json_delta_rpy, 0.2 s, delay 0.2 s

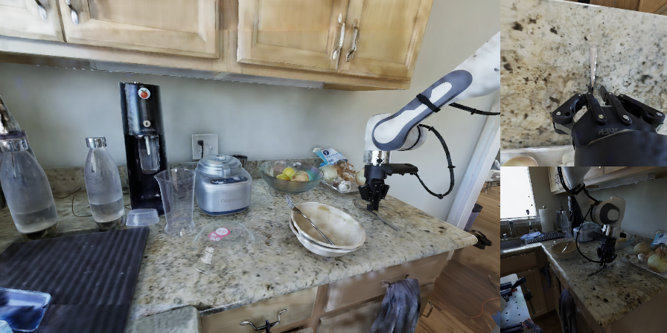R 534 -43 31, -22 5 -97, 5 100 4, 26. Camera 89 679 398, 87 -39 -31, -39 -92 5

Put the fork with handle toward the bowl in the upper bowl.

{"arm": {"position": {"x": -0.3, "y": -0.1, "z": -3.5}}}
